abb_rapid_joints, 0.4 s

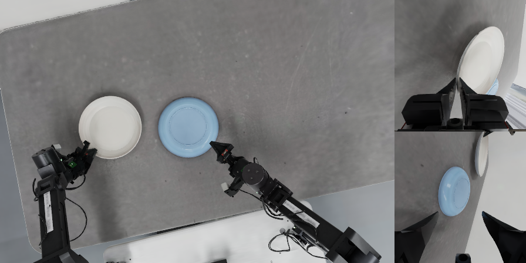R joints 33 74 23 23 -3 -92, 302 -97 91, 69 50 -52, 42 31 85, 90. L joints 11 103 63 -30 33 -35, 388 287 45, 36 -46 -81, 54 -61 58, 5. Camera 284 -30 1311, 7 -1 -100, -23 -97 0
T_ROB_R: MoveAbsJ [32.9,74.2,23.1,23.0,-3.3,-91.7], vmax, fine, tool0;
T_ROB_R: g_MoveTo 89.6;
T_ROB_L: MoveAbsJ [11.2,102.7,63.3,-29.9,32.9,-35.1], vmax, fine, tool0;
T_ROB_L: g_MoveTo 4.6;

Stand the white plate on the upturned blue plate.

T_ROB_R: MoveAbsJ [33.0,64.5,23.1,10.8,-4.0,-91.7], vmax, fine, tool0;
T_ROB_R: g_MoveTo 90.4;
T_ROB_L: MoveAbsJ [11.1,102.5,63.2,-29.7,33.3,-35.0], vmax, fine, tool0;
T_ROB_L: g_MoveTo 0.0;
